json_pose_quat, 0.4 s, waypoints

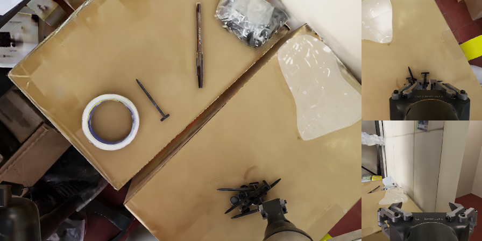R 420 -342 180, 93 26 -28, 27 -96 1, 102. L 425 -51 69, 7 -19 -98, -94 -34 0, 14. Camera 593 151 720, -3 -7 -100, 2 -100 7
{"right": {"position": [0.420, -0.342, 0.180], "rotation": [0.079, -0.791, -0.111, -0.596], "gripper": 0.102}, "left": {"position": [0.425, -0.051, 0.069], "rotation": [0.057, 0.813, -0.573, 0.081], "gripper": 0.014}}

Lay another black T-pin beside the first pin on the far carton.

{"left": {"position": [0.427, -0.054, 0.069], "rotation": [0.060, 0.813, -0.573, 0.085], "gripper": 0.000}}
